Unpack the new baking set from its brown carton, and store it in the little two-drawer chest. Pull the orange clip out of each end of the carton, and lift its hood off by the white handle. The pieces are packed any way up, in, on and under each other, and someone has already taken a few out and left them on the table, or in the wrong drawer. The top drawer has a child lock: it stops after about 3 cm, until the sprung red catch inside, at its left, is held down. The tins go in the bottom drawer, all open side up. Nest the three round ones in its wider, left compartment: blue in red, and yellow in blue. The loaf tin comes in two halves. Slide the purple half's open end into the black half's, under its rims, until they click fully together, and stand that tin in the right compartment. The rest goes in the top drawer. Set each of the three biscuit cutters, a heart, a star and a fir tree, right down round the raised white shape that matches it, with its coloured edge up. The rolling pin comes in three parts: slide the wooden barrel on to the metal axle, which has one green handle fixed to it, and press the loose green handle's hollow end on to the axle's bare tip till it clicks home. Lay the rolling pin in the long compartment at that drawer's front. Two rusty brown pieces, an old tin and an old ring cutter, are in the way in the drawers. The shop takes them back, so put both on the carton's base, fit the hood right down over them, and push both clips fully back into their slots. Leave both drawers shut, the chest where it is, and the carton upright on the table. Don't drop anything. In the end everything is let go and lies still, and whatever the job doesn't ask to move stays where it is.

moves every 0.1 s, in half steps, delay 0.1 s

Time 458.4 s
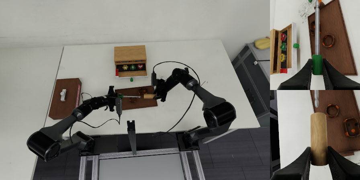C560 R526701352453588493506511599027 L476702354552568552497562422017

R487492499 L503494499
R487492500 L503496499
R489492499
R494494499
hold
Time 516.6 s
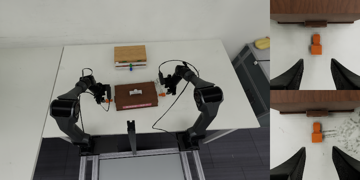C560 R551725375479598499490499600044 L445728363520598501510499401047

R491544496 L512530503502500496494
R491540496 L514526504
R492532494 L513518501
R494528495 L513514501
R494526493 L511514501
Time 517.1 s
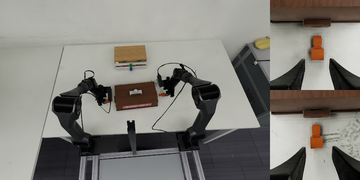C560 R550732375480598499491499600044 L446734363520598501510499401041

R494528493 L511516501
R494528493 L511516501
R494528493 L513514501
R494522493 L511510501
R497516492 L509504500
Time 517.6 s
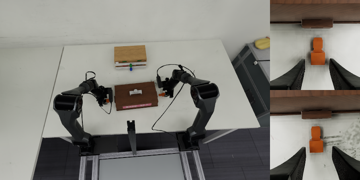C560 R549735375480598500490499600044 L447737363520598502510499401041

R497514492 L507500499
R499512493 L507498499
R499512493495500502491 L507498499499500497491
R497512492495500502491 L507498499499500497491
R499510493497500501482 L507498499500500500482
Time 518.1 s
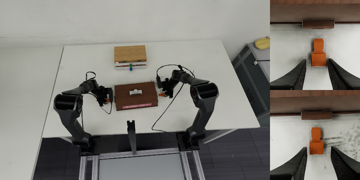C560 R549736375479598499490499600036 L447737364521598502511500401033

R500506496497498501482 L504500500500500500482
R501502498500500500482 L503500499500500500483
R500502500500500500485 L500500500500498500485
R501502498500500500491 L500500500500498500491
R500500500500500500491 L500500500500498500491
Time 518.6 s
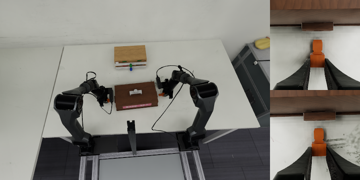C560 R549736374479598498490500599023 L448737363521598502510500400023

R500500500500500500491 L500500500500498500491
hold
hold
hold
R494492499 L508492502
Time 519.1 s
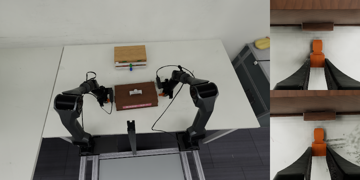C560 R549736374479598498490500599023 L448737363521598502511500401023

R487484500 L516482503
R488484501 L516484503
R491486505 L509484504
R496486505 L501486507
R497486505 L499486511
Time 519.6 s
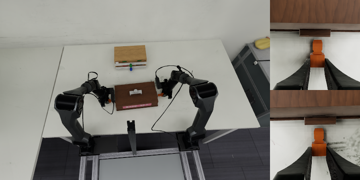C560 R547736374479598498490500599023 L450737362521598501512498401023

R499486506 L499486511
R499486506 L498486510
R500488504 L499490506
R501492503 L498494504
R500494500
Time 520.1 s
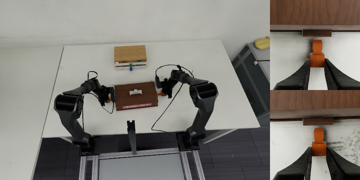C560 R547735374479598498490500600023 L450735363521598502511499401023

hold
hold
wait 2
R498500499499498502490 L502498501
R496498498 L504498502499498497490
R490498498 L508498502
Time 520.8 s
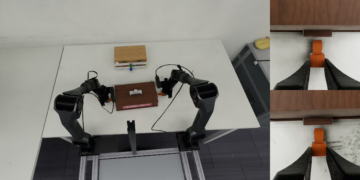C560 R547734374479598498490500599023 L450735364521598502511500401023

R484500497 L513498501
R486500498 L513500500
R486500498 L518500499
R485500500 L520502500
R487500500 L517502501
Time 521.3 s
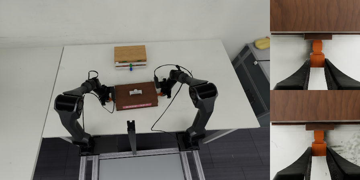C560 R545734373479598498488500599023 L452735364521598502511500401023

R491500500 L513502501
R494502499 L511502501
R496502500 L511502501
R495502502 L511502501
R495502502 L510502502
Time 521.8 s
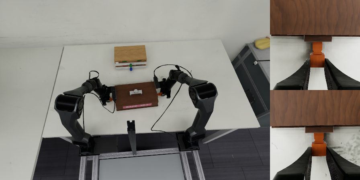C560 R544734374479598498489500599023 L453735364521598502511500401023

R496502500 L508502502
R496502500 L505502503
R496502500 L504500502
hold
hold
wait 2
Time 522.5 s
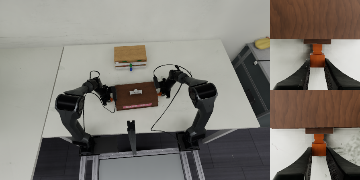C560 R544734373479598498489500599023 L453735364522598501511499401023

hold
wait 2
R494500499 L506500501
R487500499 L514500502
R483500499 L519500502
R483500499 L519500502
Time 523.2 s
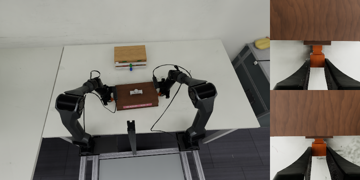C560 R542734373478598497488500599023 L455735364522598501512499401023

R488500501 L514500502
R487500500 L512500503
R485500500 L514500504
R487500500 L512500503
R491500500 L507500503
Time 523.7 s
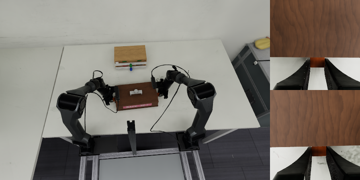C560 R540734373479598497489500599023 L458735364522598501512498401023

R491500500 L507500503
R491500500 L508500502
R491500500 L508500502
R491500500 L508500502
R491500500 L508500502
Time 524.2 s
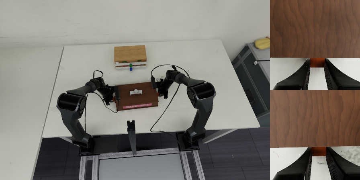C560 R540734373479598497489501599023 L458735364521598501512498401023

R492500498 L506500501
R492500498 L506500501
R492500498 L506500501
R491500500 L506500501
R492500498 L506500501
R492500498 L506500501
R493500501 L506500501
R496500500 L504500502
R498500499 L502500501
R497500501501498503516 L502500501500500500516
R497500501501498503516 L502500501500500500516
R500500500502498501511 L500500500500500500511
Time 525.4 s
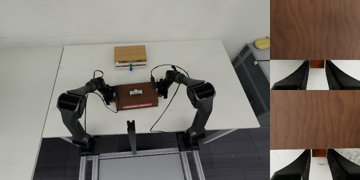C560 R539734372478598497489501599037 L459734365522598501511499401037

R507500503 L490504498
R507500503 L490504498
R507500503 L490504498
R507500503 L490504498
R505500503 L490504498
R513474501 L486480496
R517448501 L483456494
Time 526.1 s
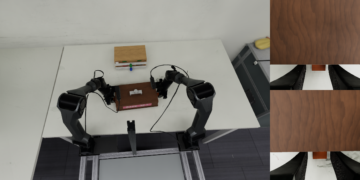C560 R539734373478598498488500599038 L459734365522598501512499401038

R523436497500508504500 L478440496501496498500
R530432496501514507500 L475432497504492495500
R534450494499524511500 L473446496506482492500
R530464492500530513500 L473458496508476488500
R528474487499534517500 L473470492508472484500
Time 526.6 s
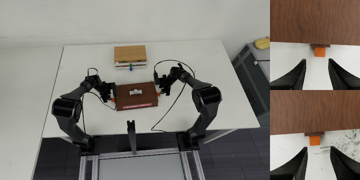C560 R542722374472596504497495600038 L455723365526596507520502402038

R528478487501536518500 L472476489508470484500
R528478491502538519500 L473476492510472483500
R528476496504538520500 L474474495510472483500
R528476497504536520500 L475474497512472484500
R528476497504536520500 L475476497512472484500
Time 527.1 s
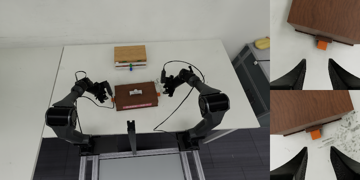C560 R547718372462591514521494597038 L449719364535592518541503409038

R528476496504536520500 L473476496512472484500
R527478495505534518500 L474476495510472483500
R527476495504536520500 L473474496510470483500
R528476496506536520500 L473474496512470484500
R521482497504526515500 L482482496509480489500
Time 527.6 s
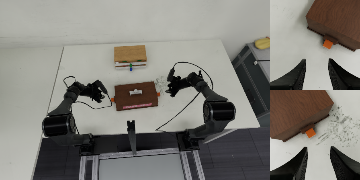C560 R551714372456586526543495590038 L445714364540586531558503419038

R512490497501514507500 L491490496505490494500
R506496496 L497496497
R506500496 L498498495
R506500496 L499500493
R506500496 L501500494
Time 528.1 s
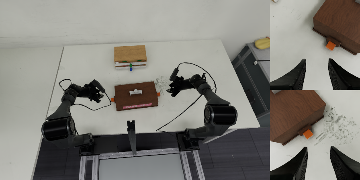C560 R552712372454583531550495587038 L443713364541584537564503423038

R504500495 L500500496
R503500495
R502502496
hold
hold
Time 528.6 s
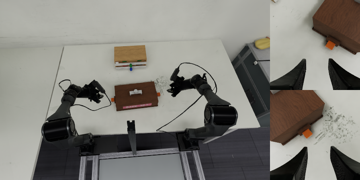C560 R553712372455583532551495586038 L443713364541583537564503423038

hold
hold
hold
hold
hold
